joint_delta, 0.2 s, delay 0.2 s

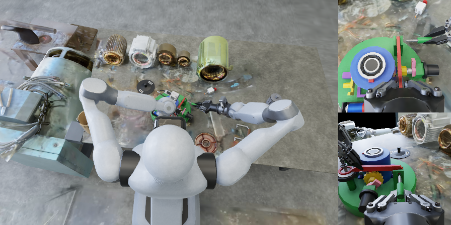R joints 41 39 -124 90 87 27 -26, 513 -166 107, 41 76 -50, 87 -49 -3, 16. L joints -33 -65 84 -110 -135 16 -55, 459 -46 125, 41 -23 -88, -50 -87 0, 8. Camera -170 2 1291, 46 0 -89, 2 -100 1

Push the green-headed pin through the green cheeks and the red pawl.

R500500500500500500500484 L498501500498498500501492
